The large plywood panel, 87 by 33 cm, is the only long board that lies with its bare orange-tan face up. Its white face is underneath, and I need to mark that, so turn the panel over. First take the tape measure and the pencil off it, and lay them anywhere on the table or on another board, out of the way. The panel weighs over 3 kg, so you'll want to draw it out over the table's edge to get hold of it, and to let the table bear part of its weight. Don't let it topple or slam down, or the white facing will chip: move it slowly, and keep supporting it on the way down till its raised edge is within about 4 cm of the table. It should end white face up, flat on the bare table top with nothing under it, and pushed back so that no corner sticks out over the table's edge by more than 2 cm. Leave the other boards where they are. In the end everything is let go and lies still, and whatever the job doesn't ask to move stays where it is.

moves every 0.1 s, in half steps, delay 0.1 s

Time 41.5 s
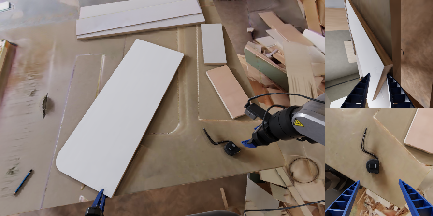C563 R572686311479596517575505566079e615587248 L422720263499542591500591458033e392638175

L502492511
L502492511
L502492511
L502492511
L502492511
L502492511
L500488502
L497486493
L492464478
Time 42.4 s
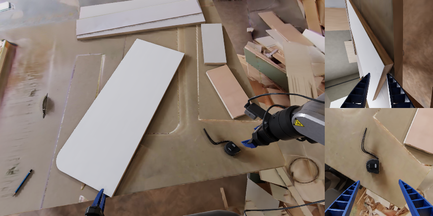C563 R572686311479596517575505566079e615587248 L422719263499541591500591459033e391635175

L489450463
L489426461
L490408468
L492414478
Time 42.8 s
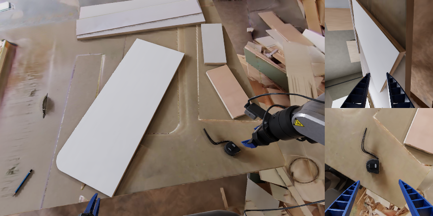C563 R572686311479596517575505566079e615587248 L419704257499540592500592460033e387625173

L497432485e483436493
L500464492e494466491
L499490496
hold
